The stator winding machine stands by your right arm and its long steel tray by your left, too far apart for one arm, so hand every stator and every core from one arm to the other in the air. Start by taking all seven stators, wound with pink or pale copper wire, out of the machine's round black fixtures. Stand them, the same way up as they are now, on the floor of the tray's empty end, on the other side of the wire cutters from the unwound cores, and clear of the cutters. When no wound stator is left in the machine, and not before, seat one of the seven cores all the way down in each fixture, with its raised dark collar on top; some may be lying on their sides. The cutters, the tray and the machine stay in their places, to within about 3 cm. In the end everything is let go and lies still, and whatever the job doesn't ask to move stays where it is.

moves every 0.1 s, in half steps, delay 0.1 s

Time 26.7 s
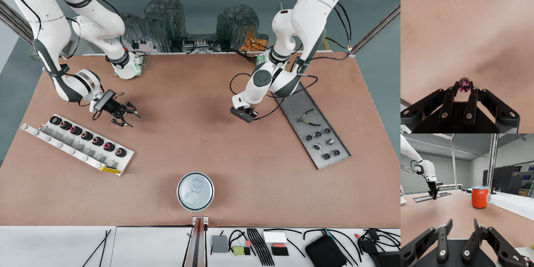C571 R409690338582523448447500415062e363569428 L565713355502600503418500558036e616570426

R326488519499516498500 L676494530494522505490
R326494519500516497500 L675492528492522503490
R326500519500516497500 L673492529491522504490
R325502520500514497500 L671492530491522504490
R323510519500514500500 L670492532491524504490
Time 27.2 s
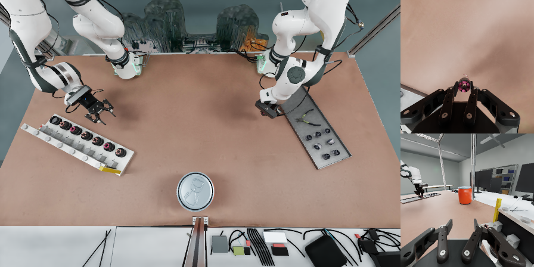C571 R374688340573522435434500425062e355568432 L600716362502600504430498572036e622565438

R321516516502514499500 L668494533491524504490
R318530515503514500500 L667494534491524504490
R318542515503512500500 L667494534492522503490
R316560519504510499500e435558404 L666496537492524503490
R315572525504510499500e426570393 L667496538491524502490
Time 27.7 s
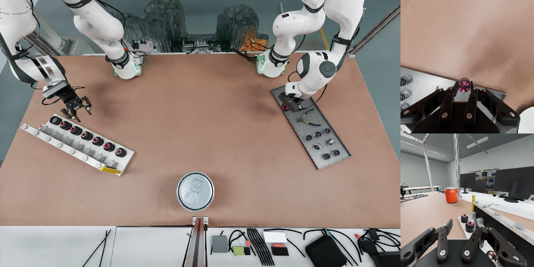C571 R340687343561520423422499438062e346570431 L634719371500600504445497583036e628564445

R315586530506510501500 L666496547490526500490
R317596534507508502500 L664498554492526499490
R323596534507508502500 L651496556492524499490
R325594535506508501500 L638496553492522499490
R346586529503506500500 L613498540492518499490
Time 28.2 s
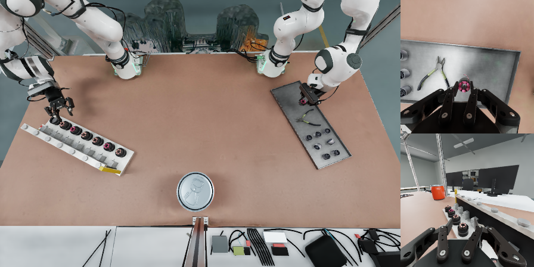C571 R308695347549521416414500449062e335579420 L662721381499600504459496591036e634564447

R363578524503506500500 L593502530493514498490
R398572512 L565514513495510496490
R430568500502502499500 L547524502495506496490
R463566488 L531534494
R485566481 L523538490
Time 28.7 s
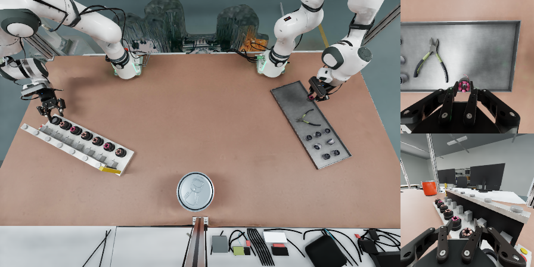C571 R284706351542523412410499457062e322592413 L678723389499600502469498595036e638564447

R500564480500496497500 L519536488
R503562480 L518530487
R500556487 L515522483
R498552491 L515516481
R495544496 L516512478
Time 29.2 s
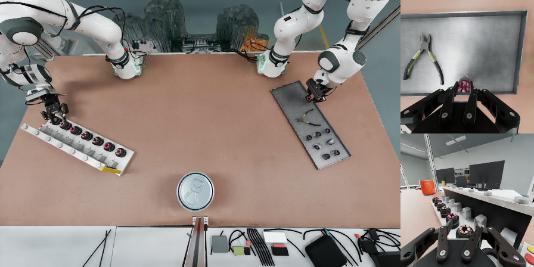C571 R284713347542522412410501457062e320597409 L678728391499600502470498595036e641566440

R493538500 L517512477
R492532503 L516512475
R492530503 L515514476
R492528503 L515514476
R494528505e490534480 L516516478
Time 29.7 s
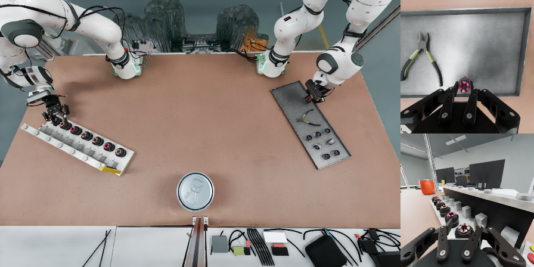C571 R284715346542523412410501457062e319599408 L678731391499600502470498595036e642567436

R495526504e491532479 L517514479
R498520504 L517514482
R500512503 L518514484
L516514485
R500494500 L516514485
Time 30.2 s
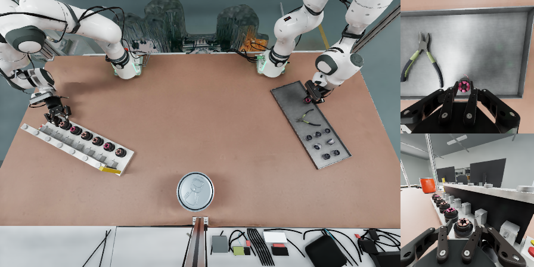C571 R284719347543522413410501456062e318603406 L678732390499600501470499595036e643567435

R502490499 L518514487
R504492499 L518514487
R506494498 L518514487
R506494498 L518514487
R503494500 L518514487
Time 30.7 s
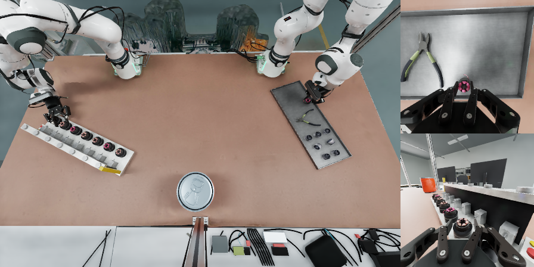C571 R283719347544522413411500455062e318604405 L678732390499600501470499595036e643567435

R502494503 L518514487
R501496504 L518514487
R501496504 L518514487
R501494502 L518514487
R500494500 L518514487
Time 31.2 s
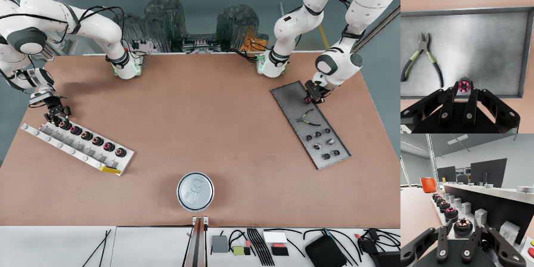C571 R284719347544523413411500455062e318603405 L678732390499600501470499595036e643567435

R499494498 L518514487
L518514487
L518514487
L518514487
R500504500 L518514487
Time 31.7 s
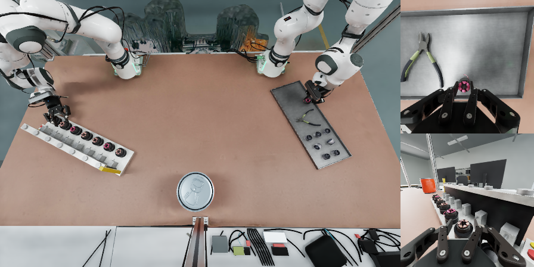C571 R284718347544522413411500455062e319602405 L678732390499600501470499595036e643567435

R500504500 L518514487
R500504500 L518514487
L518514487
L518514487
L518514487
L518514487
R499500498500498500460 L518510487500496497522
R499500498500498500460 L518504487500496497522
R499500498500498500460 L518502487500496497522
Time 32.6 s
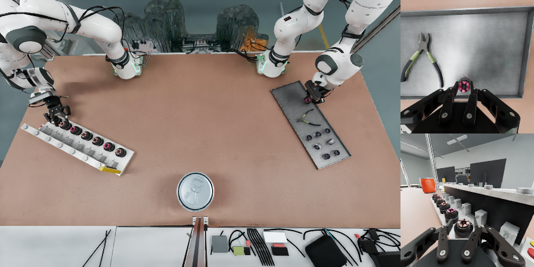C571 R284718347543523413410500455060e319602405 L678732390499600501470499595036e643567435

R499500498500498500460 L518498487499496498515
R503498500500498500465 L516482485
R501496502500498500465 L516470485
R501478502500498500465 L512450483
R501460502e520478503 L507432482498492497500
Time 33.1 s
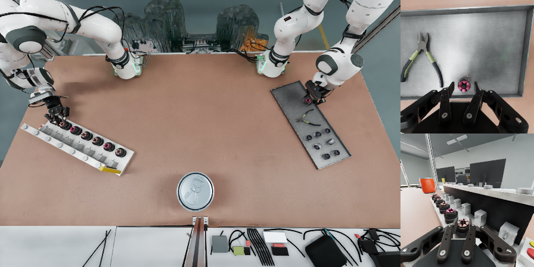C571 R283718347543523413410500456036e319602405 L679732390499600502471498596058e643567435

R506436501e530458510 L480428470496486498500
R512414499 L455430461494482499500
R540406497500492500490 L416440449494478499500
R573412500499488498490 L383450438496476498500
R621428501500482500490 L358456432496472498500
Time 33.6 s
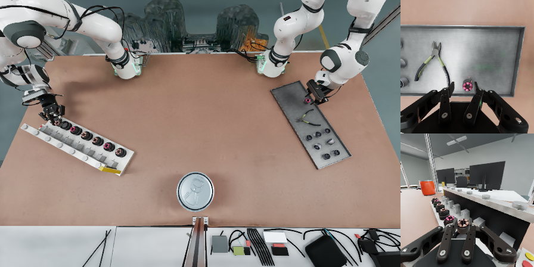C571 R284709345544522413411500455036e324596407 L672723385499600503465497594058e638564445

R654442498503478500490 L347460428496470498500
R682444495503476500490 L345460432494468499500
R695438492502474503490 L345460435496468501500
R698432493501472504490 L343458439496466501500
R698428495498472504490 L341456440496466501500
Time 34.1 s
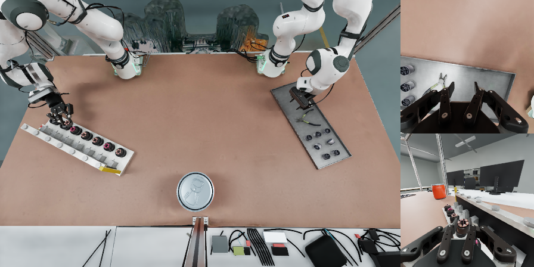C571 R312699340554522419417503445036e337583412 L644718374501600503452498588058e630563448

R693430499498472504490 L340454441494466502500
R690436502497472502490 L336454444495466504500
R688448506497472502490 L333456446495466504500
R686458507498474501490 L332456447498464504500
R683470506498474501490 L329460447498464504500
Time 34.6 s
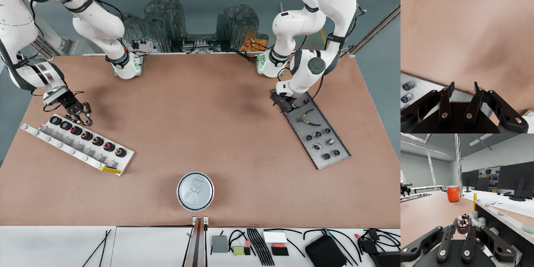C571 R349690338567523430428501431036e350572424 L614712366502600501438501578058e624563449

R680476502498476501490 L324466448499466506500
R678480496497478500490 L320472448500466507500
R676482494497480500490 L318476452502466506500
R676486494497480500490 L315478455502466506500
R676488494496480501490 L315478455504466505500
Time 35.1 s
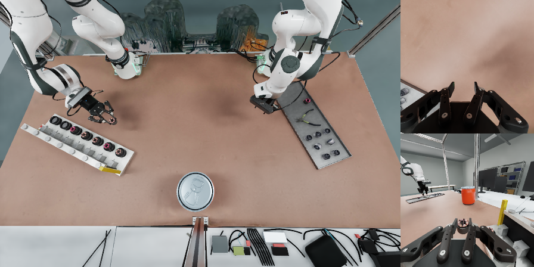C571 R381688338578523442440502420036e357568430 L587706361502600499426502567058e620564446

R675492495496478501490 L316478454502466503500
R675498495496478501490 L316480454502466503500
R673508496496478501490 L316480454502468503500
R674518491493478500490 L316480454502468503500
R677534491496478501490 L316480454502468503500
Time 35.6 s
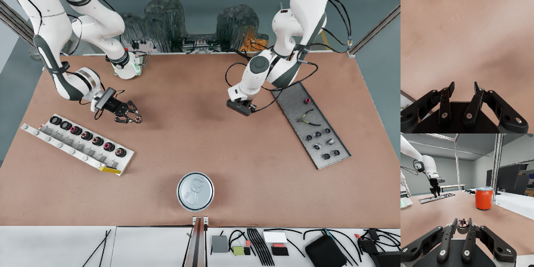C571 R420687340587523456454503411036e367568429 L551701356501600499414501552058e614568432

R678550490494476502490 L315480452502468503500
R680562489494476502490 L316482449503466500500
R683568486494476502490 L316482446503466500500
R682566485496476501490 L319484444503468500500
R681560483494478499490 L321488440501468502500
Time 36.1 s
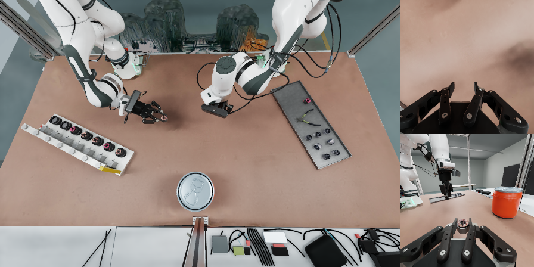C571 R453692344593523470469503405036e378573422 L520695352500600500407500536058e604576419

R667550478494480499490 L338492440500470500500
R653542477494482499490 L352494441500472500500
R619532475494486499490e573554464 L381498450500476500500
R594524471496492498490e563546474 L403498455499480498500
R561520474 L435500464499484498500
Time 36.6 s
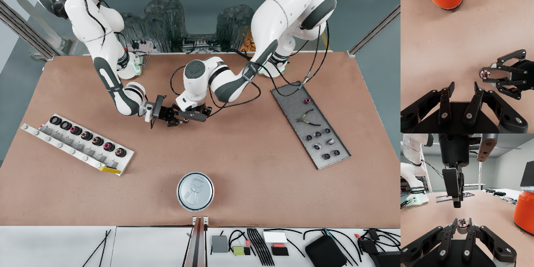C571 R482698345596523483482501402036e390581414 L494692346499600501403499523058e590589409

R537516477 L455502471499486498500
R517514477 L472502476499490498500
R507512477 L483502481496492498500
R504512479 L486502485496492498500
R507512482 L489502488496492498500
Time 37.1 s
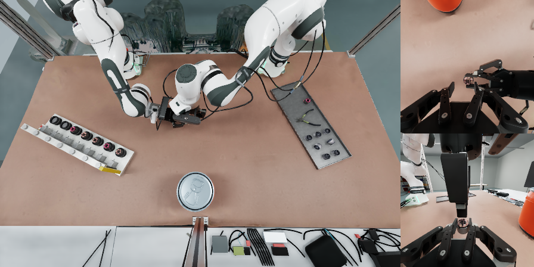C571 R487699344596523484483501401036e395584413 L488692343499600502402499520058e585596406

R509512486 L487502490496494498500
R510510493 L489502488496494498500
R508506497 L488502491496494498500
L491504494
R500494500 L495504496
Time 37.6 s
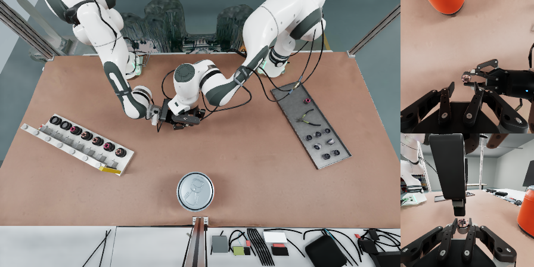C571 R488701341596523483482501402036e396586412 L487692342500600500402500517058e584596407

R497492500
R497492502
R497494502 L504498499
R498496504 L503498500
R498496504 L502498503
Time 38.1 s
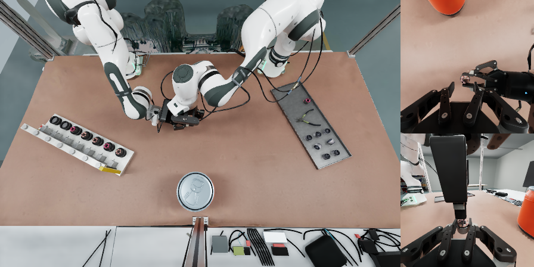C571 R488701341596522483483501402036e396586411 L487693341500600500401500516058e583597406

R498496504 L502498503
R498496504 L502498503
R498496504 L502498503
R498496504 L502498503
R498496504 L502498503
R498496504 L502498503
R498496504 L502498503
R498496504 L502498503
R497496502 L502498503
R497498502 L502498503
L502498503
L502498503
L504498502
L504500502
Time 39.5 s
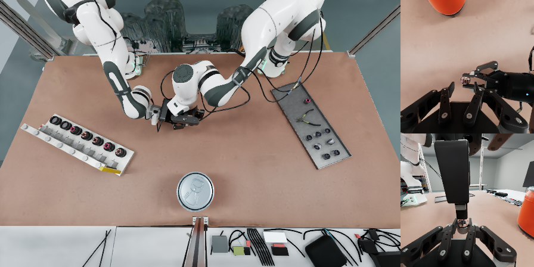C571 R488700342596522483483501402036e396585412 L487692341500600500401500516058e583597406

hold
hold
hold
hold
hold
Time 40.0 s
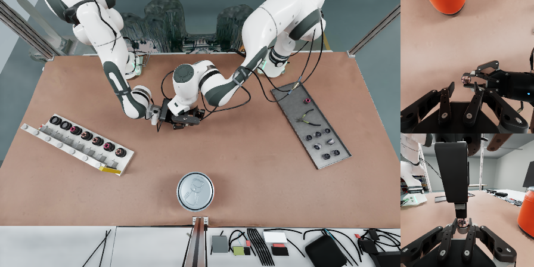C571 R488700342596522483483501402036e396585412 L487692342500600500401500517058e584597406

hold
L497502500
L494504499
L494518499
L493530500
L492544499
L491552494
L490550493
L492546489
L492538489
